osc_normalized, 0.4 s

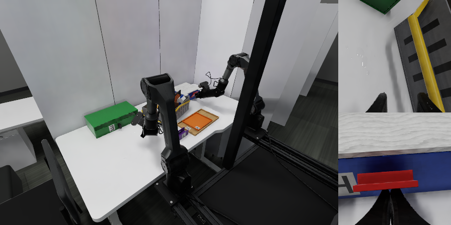R 450 -330 59, 89 -4 -46, -6 -100 -1, 0. L 358 179 77, 73 -44 -52, 0 -76 65, 22. Camera -306 599 662, 64 -55 -54, -65 -76 0

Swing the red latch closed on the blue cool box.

[0.064, -0.003, 0.024, 0.000, 0.006, 0.001, 1.00, -0.001, 0.000, 0.001, 0.000, 0.000, 0.000, 0.51]
